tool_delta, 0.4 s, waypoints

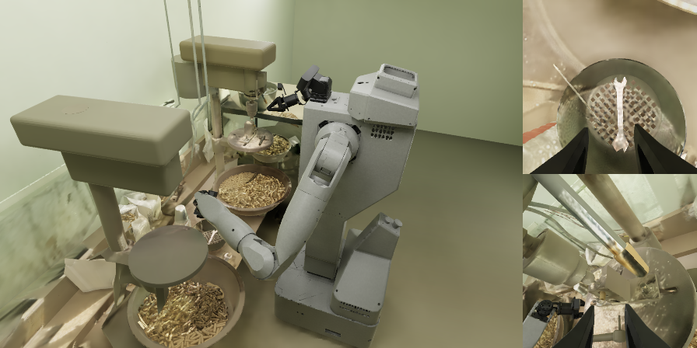R 42 681 1591, -93 35 -6, 18 62 76, 25. L -257 1083 1209, 0 89 46, 96 13 -23, 38. Camera 1240, 0 56 83, 100 0 0

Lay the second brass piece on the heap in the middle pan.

R430489538487512474501 L500500500500500500501
